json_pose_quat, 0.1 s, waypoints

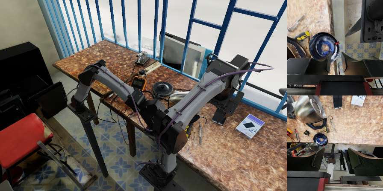R 274 -359 311, 46 2 -89, 3 -100 0, 87. L 142 -189 72, 6 -63 -77, -99 7 -14, 35. Camera -278 -458 853, 54 48 -70, 67 -75 0
{"right": {"position": [0.274, -0.359, 0.311], "rotation": [0.005, -0.971, -0.015, -0.239], "gripper": 0.087}, "left": {"position": [0.142, -0.189, 0.072], "rotation": [0.199, 0.624, -0.705, 0.273], "gripper": 0.035}}

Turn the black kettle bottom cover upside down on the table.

{"left": {"position": [0.142, -0.188, 0.040], "rotation": [0.210, 0.597, -0.729, 0.260]}}
